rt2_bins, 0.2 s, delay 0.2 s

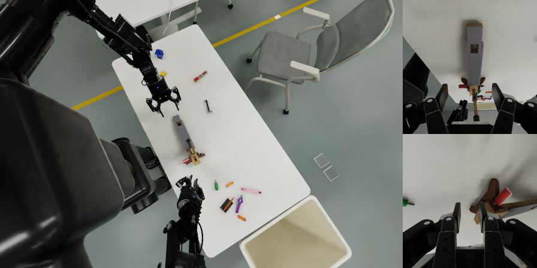R 232 -152 89, 33 44 -83, -42 86 29, 27. L 277 165 151, -1 -57 -82, 100 -5 2, 71. Camera 280 -142 846, 11 21 -97, 89 -46 0

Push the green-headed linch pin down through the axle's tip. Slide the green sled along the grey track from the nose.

0 135 116 126 119 126 143 175 128 150 125 141 127 128 45
